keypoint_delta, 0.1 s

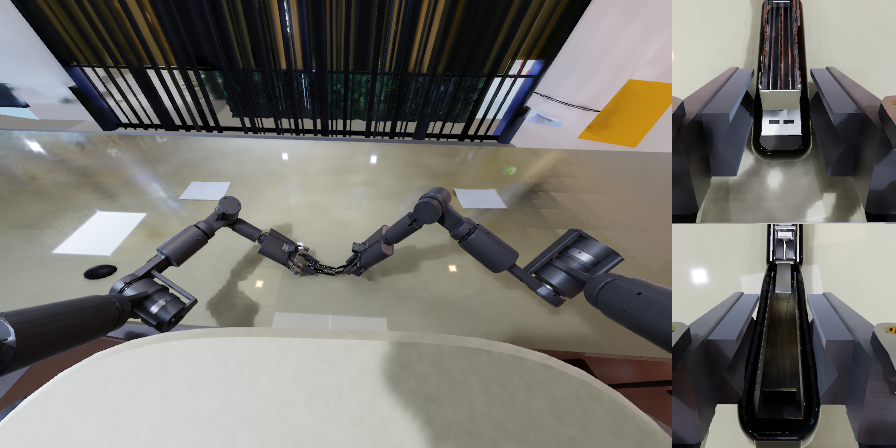R 48 636 373, -47 88 10, 21 0 98, 23. L -82 689 401, 79 59 -17, -22 0 -98, 28. Base. Head 0 49. Camera 708, 0 75 66, 100 0 0

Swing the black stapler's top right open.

R513510496485491509483491499 L496500500502501513496502491 B500500499 E499499
